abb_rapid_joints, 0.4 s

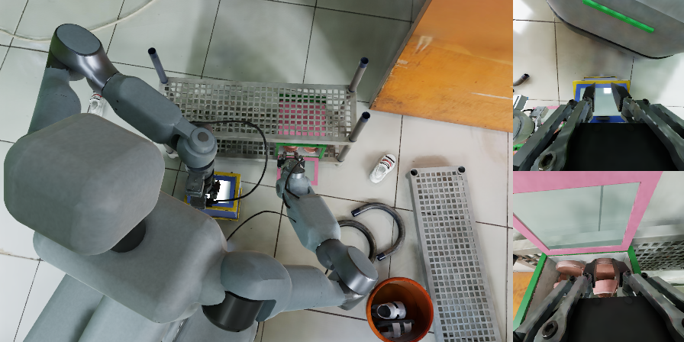R joints -34 53 -46 77 -116 14 -20, 508 -120 75, 59 27 -76, -41 91 1, 29. L joints -11 -59 79 -121 7 22 69, 181 14 277, -22 -9 -97, -35 94 0, 28. Camera 1 -248 1521, 26 13 -96, 46 -89 0
T_ROB_R: MoveAbsJ [-33.6,53.4,-45.5,77.1,-116.5,13.7,-20.5], vmax, fine, tool0;
T_ROB_R: g_MoveTo 29.3;
T_ROB_L: MoveAbsJ [-11.0,-59.5,78.6,-121.2,6.7,22.0,69.0], vmax, fine, tool0;
T_ROB_L: g_MoveTo 28.1;

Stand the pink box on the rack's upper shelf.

T_ROB_R: MoveAbsJ [-41.7,45.5,-41.9,82.8,-110.9,0.1,-15.0], vmax, fine, tool0;
T_ROB_R: g_MoveTo 28.2;
T_ROB_L: g_MoveTo 27.7;
